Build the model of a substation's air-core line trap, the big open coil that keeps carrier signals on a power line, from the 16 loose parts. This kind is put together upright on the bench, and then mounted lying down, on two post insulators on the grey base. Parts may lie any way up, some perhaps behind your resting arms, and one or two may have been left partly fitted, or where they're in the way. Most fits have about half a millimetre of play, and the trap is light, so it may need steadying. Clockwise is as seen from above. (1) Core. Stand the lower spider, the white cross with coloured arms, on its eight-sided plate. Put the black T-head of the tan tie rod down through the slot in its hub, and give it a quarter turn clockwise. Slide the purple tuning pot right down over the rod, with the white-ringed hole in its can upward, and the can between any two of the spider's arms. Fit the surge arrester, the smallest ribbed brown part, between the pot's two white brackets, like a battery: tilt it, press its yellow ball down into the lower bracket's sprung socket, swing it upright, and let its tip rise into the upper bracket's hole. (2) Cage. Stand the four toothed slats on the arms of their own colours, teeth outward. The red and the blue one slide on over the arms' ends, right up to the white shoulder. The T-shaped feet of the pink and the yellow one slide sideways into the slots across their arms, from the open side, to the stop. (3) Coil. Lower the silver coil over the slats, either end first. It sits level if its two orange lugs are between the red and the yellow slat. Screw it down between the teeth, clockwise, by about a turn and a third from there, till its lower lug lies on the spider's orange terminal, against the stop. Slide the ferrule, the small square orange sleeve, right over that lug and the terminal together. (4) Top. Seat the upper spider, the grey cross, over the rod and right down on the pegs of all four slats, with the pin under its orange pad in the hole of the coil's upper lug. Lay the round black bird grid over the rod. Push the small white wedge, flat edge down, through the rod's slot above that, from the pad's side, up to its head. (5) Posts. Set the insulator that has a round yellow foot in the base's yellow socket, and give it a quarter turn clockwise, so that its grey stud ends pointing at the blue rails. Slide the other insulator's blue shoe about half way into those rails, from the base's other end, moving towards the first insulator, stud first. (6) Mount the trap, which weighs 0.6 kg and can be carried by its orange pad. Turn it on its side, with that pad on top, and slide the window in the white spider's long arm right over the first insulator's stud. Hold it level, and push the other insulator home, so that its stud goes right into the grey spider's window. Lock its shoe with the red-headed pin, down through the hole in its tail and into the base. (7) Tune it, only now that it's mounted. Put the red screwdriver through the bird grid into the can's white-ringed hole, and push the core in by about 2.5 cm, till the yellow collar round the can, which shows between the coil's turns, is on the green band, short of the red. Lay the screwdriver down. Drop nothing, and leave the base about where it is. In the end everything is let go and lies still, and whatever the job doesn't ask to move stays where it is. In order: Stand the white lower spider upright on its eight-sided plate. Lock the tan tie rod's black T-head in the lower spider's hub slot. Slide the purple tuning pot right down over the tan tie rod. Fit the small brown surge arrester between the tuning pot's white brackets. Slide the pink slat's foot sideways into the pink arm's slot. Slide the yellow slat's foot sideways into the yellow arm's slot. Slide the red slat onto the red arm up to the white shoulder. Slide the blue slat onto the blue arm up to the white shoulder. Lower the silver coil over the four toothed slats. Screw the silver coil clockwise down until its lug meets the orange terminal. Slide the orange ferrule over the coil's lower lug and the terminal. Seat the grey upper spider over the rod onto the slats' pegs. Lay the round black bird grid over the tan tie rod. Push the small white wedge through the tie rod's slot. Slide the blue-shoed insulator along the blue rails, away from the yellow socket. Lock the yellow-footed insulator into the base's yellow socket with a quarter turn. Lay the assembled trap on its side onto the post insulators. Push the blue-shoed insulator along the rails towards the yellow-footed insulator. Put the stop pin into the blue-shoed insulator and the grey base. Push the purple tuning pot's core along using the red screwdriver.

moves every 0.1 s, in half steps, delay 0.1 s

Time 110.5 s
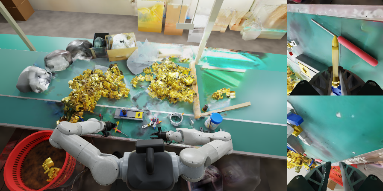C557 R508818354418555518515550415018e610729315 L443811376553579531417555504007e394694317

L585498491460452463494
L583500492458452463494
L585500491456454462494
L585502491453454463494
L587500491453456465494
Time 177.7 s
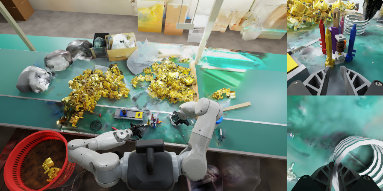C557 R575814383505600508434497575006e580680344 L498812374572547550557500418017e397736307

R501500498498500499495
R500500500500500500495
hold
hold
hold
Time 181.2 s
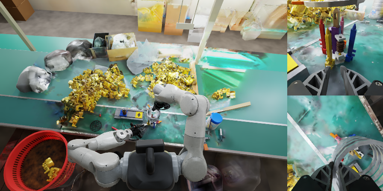C557 R524778396500600500432500427006e557665342 L498812374572547550557500418017e397736307

R504530495e478504503
R504526495499500502495e472500501
R508518496
R505516497
R501520498
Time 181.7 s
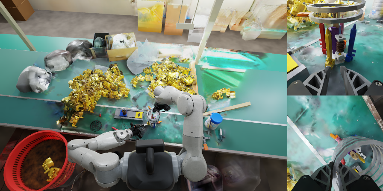C557 R525783395499600500432500427006e554666343 L498812374572547550557500418017e397736307

R501524498
R501524498e482508504
R501524498e480508504
R503522499
R503524499
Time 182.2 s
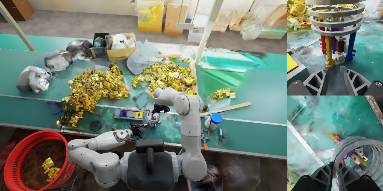C557 R525788395499600500432499427006e551669344 L498812374572547550557500418017e397736307

R501524498
R501530498
R501536498
R501540498
R501540498
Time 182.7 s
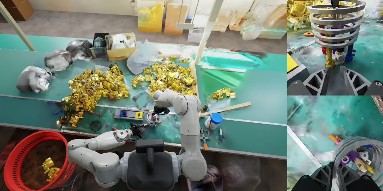C557 R525795395499600500432500427006e551673347 L498812374572547550557500418017e397736307

R501534498
R501530498
R500522500
R501516498
R501508498
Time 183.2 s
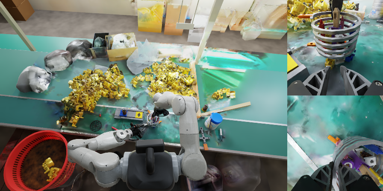C557 R525802395499600500432499427006e550678349 L498812374572547550557500418017e397736307

hold
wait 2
R501502498500500500514
R501502498500500500507
hold
hold
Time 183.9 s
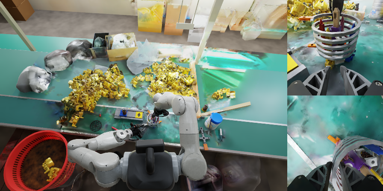C557 R525803395499600500432500427014e550679349 L498812374572547550557500418017e397736307

hold
hold
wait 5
R502488501 L494502504499506502515
R502476501 L487506506498510506515
R497458503500496500500 L475510519497522514509
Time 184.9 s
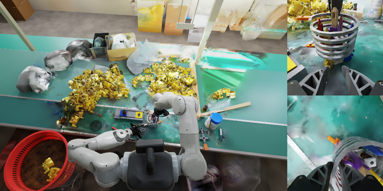C557 R525802395499600500432499427013e550678349 L498813374574548548555499416027e397736308

R491448503500490500500 L468514521494532517500
R470456507502470501500 L462514531496536518500
R453466507503450499500 L465518528495538515500
R440480509501438498500 L471522528496530511500
R435488512500432500500 L480526527499522508500
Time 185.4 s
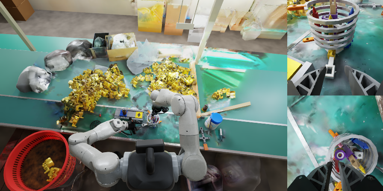C557 R519793395500600500455500411013e547673346 L492816378578559522527500404032e399732315

R440498509500436500500 L493524515499512504500
R446500509502444501500 L499516510
R453504509500456500500 L501508503
R459508507501466498500 L499504497
R475514506503482499500 L499502497
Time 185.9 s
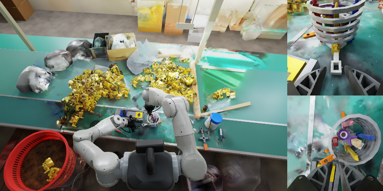C557 R505793397500600499504499400013e537677346 L491820381578561515519500402032e403733319

R489516502 L499504497
R497508501 L499504497
Re507506504 L499502497
Re508504503
hold
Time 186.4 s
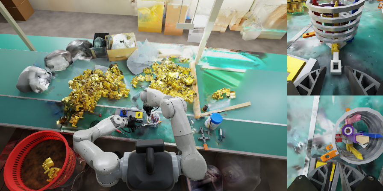C557 R503795398500600500509500400013e535679347 L491820381578561515519500402032e403733319

hold
hold
hold
R497506501500500500487 L504510501
R497512501500498500487 L510518501
R500518500 L518524502
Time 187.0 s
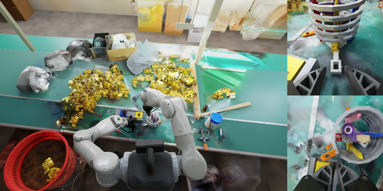C557 R502795398500600500509500400002e535680347 L492821381578561515519500402032e404734320

R500518500 L520524504
R500516500 L515518505
R500514500 L509512503
R501508503e511510506 L505506504
Re511506506
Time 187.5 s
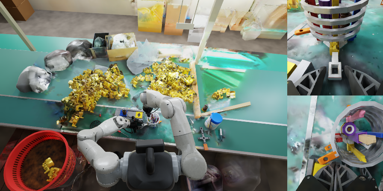C557 R502799397500600500510500400000e535683348 L495825382578561515519499402032e408736322

hold
hold
hold
L500500500502502501467
L500500500502502501467
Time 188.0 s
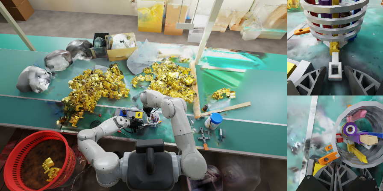C557 R502800398500600500510500400000e536684348 L495826382578561515519500402027e408737322

L500500500499500502480
L500500500499500502479
L500500500500500500479
hold
hold
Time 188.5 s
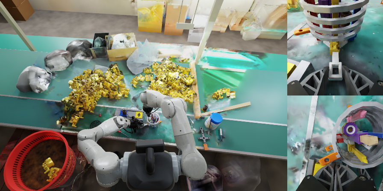C557 R502800398500600500510500400000e536684349 L495826382578561515519500402022e408737322

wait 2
R504500501
R508500503497502501500 L500502500
R512500508
R516500514
R520500517
R523502518
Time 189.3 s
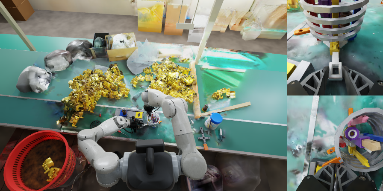C557 R505799399499600499509499400000e538684349 L496826382578561515519500402022e408737322

R538502519
R551502519
R559502513
R561502506
R562502491
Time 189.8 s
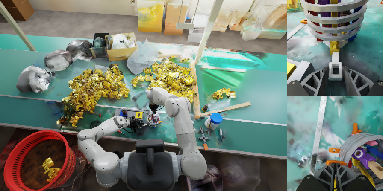C557 R516800403499600499509499400000e543684350 L496826382578561515519500402022e408737322

R561502482
R554502470
R551502462
R539502452
R533502446
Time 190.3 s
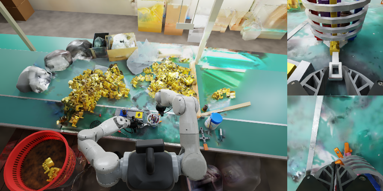C557 R529801398499600500509500400000e551678349 L496826382578561515519500402022e408737322

R522500440
R515500437
R501502435
R493502434
R479500438
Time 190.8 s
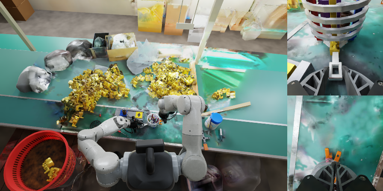C557 R533801383500600500509500400000e555671346 L496826382578561515519500402022e408737322

R470500444
R457502452
R451502456
R445502469
R443502476e460500499
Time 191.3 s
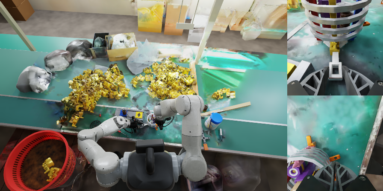C557 R524802371500600499508499400000e552669344 L496826382578561515519500402022e408737322

R441502488e458504500
R443502500
R458500505
R473500504
R488500504
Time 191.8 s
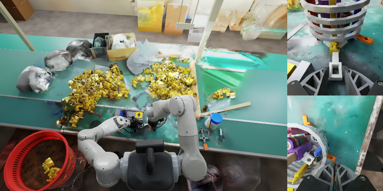C557 R511802369500600499509499400000e544670345 L496826382578561515519500402022e408737322

R494502500
hold
hold
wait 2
R495500503
R492498504
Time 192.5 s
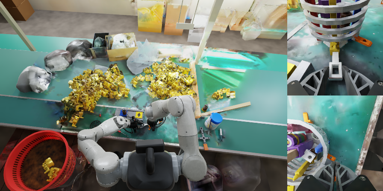C557 R510802370500600499509499400000e543671345 L496826382578561515519500402022e408737322

R487498506
R484500509
R479502512
R476502515
R470500526
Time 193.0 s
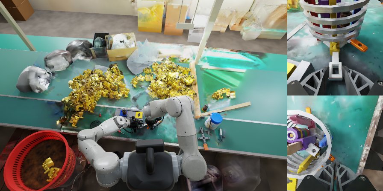C557 R506802372500600499509499400000e541672345 L496826382578561515519500402022e408737322

R467500535
R469502549
R473502554
R486502561
R493502563
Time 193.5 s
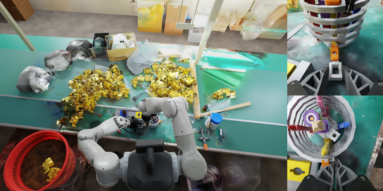C557 R499802382499600498509499400000e536678347 L496826382578561515519500402022e408737322

R506504563
R515504562
R529504558
R536502556
R545502547
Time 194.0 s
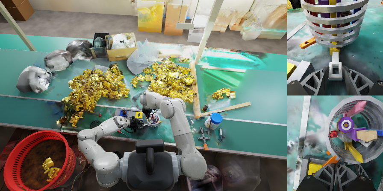C557 R502803396499600499509499400000e536685349 L496826382578561515519500402022e408737322

R552502541
R559502526
R563502519
R564502505
R565502496
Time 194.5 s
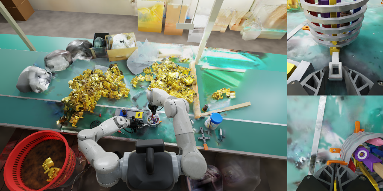C557 R515803404499600499509499400000e541687350 L496826382578561515519500402022e408737322

R563502483
R560502474
R547502467
R539500467
R527500471
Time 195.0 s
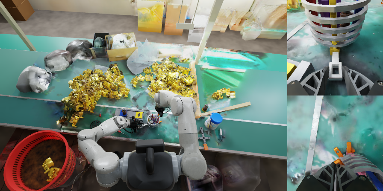C557 R528804399499600500509500400000e549682350 L496826382578561515519500402022e408737322

R520500477
R515500482
R511500485
R509500486
R508500488
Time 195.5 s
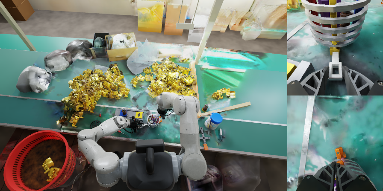C557 R531804394499600499509499400000e551679349 L496826382578561515519500402022e408737322

R508500490
R507500492
R507500492
R505500491
R504500493
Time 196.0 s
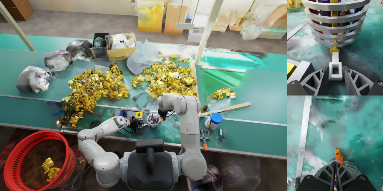C557 R532804392499600500509500400000e552677348 L496826382578561515519500402022e408737322

R504500495
R504500495
R504500495
R503500497
R501502496
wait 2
R502488501
R501474503
R502458507
R501450511
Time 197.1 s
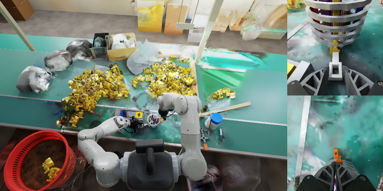C557 R533801391500600498509498400000e553675347 L496826382578561515519500402022e408737322

R515464501503520497500
R529482484502538494500
R538496469501556492500
R544502464501570490500
R543504462502574488500
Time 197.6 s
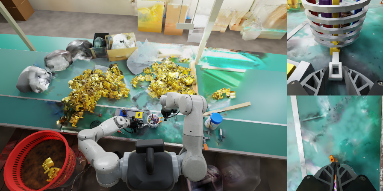C557 R540796386504600497475498403000e557669344 L496826382578561515519500402022e408737322

R540504463504576487500
R537504466506576487500
R537504464507574485500e500488494
R541504467508576484500e485488495
R542504470508576482500
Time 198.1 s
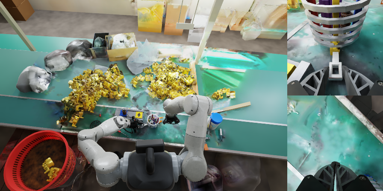C557 R550798375513599494417508445000e562667343 L496826382578561515519500402022e408737322

R541504472510574482500
R539504471513572481500
R539506471515574482500
R537506470515574480500
R538506469515574480500
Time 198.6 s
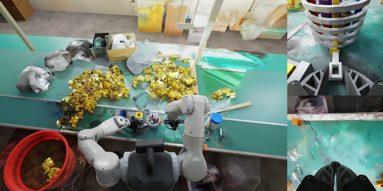C557 R560800366523597491404524515000e558666342 L496826382578561515519500402022e408737322

R539506467517572480500
R539508465518572479500
R537508464520574479500
R537510464522572480500e539518505
R538510462522570480500e547522505
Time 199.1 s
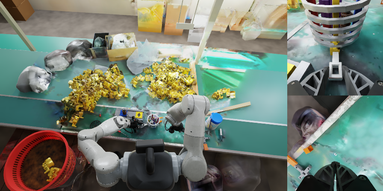C557 R571802358534593489443530576000e561668343 L496826382578561515519500402022e408737322

R535514459523572480500
R537514460524572479500
R537516458523566480500
R536516462525560481500
R531518464520550484500
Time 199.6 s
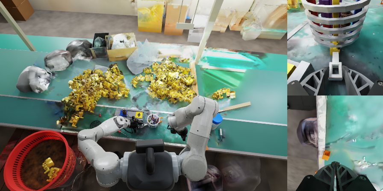C557 R582806348544589485507513599000e573675344 L496826382578561515519500402022e408737322

R525520468516542489500
R522526478511528493500e497518509
R518530483506514496500e466510518
R520524496504504495500
R512520496
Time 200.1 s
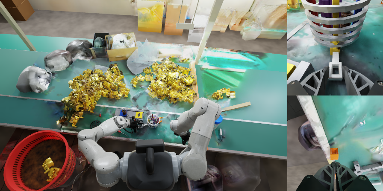C557 R588812341548586483533500594000e578682345 L496826382578561515519500402022e408737322

R504512501e478502509
R501504504e478496508
R502498507
R500498506
R498500506
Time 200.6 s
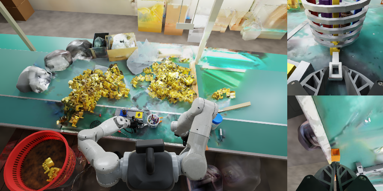C557 R590814340548586483534500594000e576683346 L496826382578561515519500402022e408737322

R498500506
R499500504
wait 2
R502506501499500502539
R504514499499500502539
R509520497498502499529e480514510
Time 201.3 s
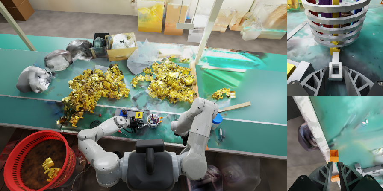C557 R590815341547587483534500594020e576683347 L496826382578561515519500402022e408737322

R512522496498502499509e475516513
R516524495
R516528491
R515532492
R515532492
